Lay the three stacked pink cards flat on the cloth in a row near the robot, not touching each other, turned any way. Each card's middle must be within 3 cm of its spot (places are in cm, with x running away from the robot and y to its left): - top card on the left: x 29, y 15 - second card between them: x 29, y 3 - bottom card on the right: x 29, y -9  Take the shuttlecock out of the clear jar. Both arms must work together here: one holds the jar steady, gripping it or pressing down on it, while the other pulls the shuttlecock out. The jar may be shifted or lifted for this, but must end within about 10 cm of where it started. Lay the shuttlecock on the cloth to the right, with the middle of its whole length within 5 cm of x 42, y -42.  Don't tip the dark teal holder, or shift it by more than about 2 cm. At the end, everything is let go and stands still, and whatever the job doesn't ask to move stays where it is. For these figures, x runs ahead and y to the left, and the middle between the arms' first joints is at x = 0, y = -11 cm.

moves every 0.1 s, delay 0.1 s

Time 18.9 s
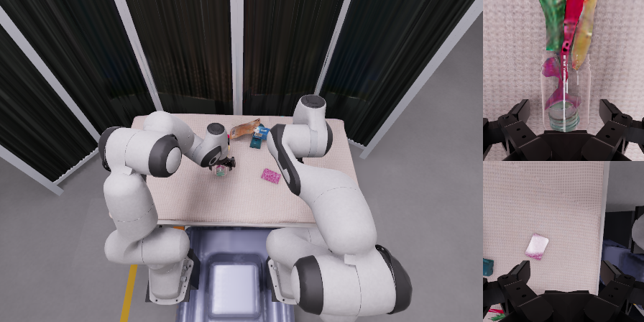C560 R552729379500600496499496400085e553643263 L476798408500600499600500498077e435650343

L501502503500500500460
L500499503500500500460
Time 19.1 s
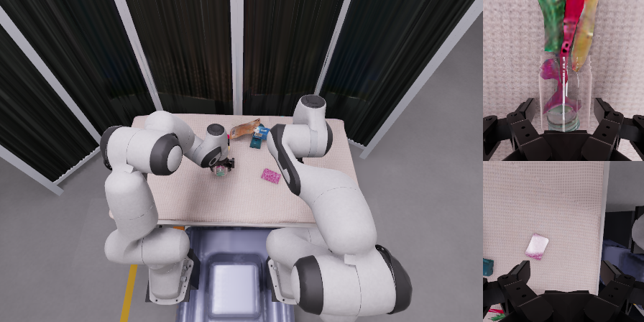C560 R552729379500600496499496400085e553643263 L476798408500600499600500498063e435650344

L500499502500500500460
L500499501500500500460
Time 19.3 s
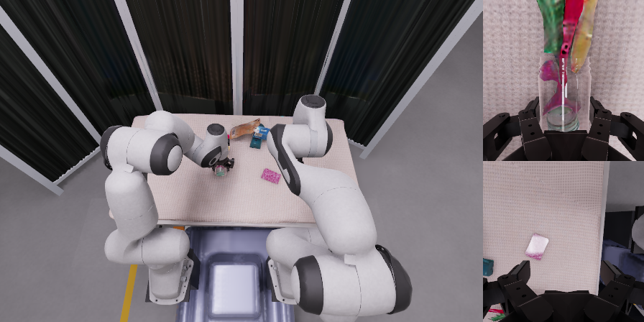C560 R552729379500600496499496400085e553643263 L477798408500600500600500498054e435650344

L500496499500500500460
L500493496500500500460
